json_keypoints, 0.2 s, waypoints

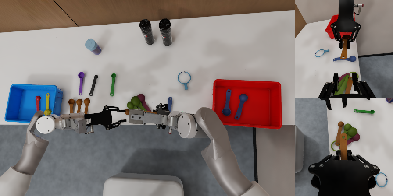R 519 -121 122, 21 51 -83, 98 -11 18, 16. L 512 0 136, 13 -94 -33, -98 -7 -20, 29. Camera 447 -216 861, 18 17 -97, 1 -99 -17
{"right": {"points": [494.3, -182.3, 222.1, 501.6, -118.9, 118.9, 536.5, -122.6, 125.2]}, "left": {"points": [496.1, 112.8, 174.9, 487.9, -1.2, 130.9, 536.2, 2.2, 140.8]}}

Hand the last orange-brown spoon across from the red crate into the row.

{"right": {"points": [500.2, -154.5, 227.5, 509.3, -91.6, 125.2, 529.0, -91.3, 129.1]}, "left": {"points": [496.2, 112.9, 174.8, 487.6, -1.2, 130.7, 536.5, 2.3, 140.7]}}
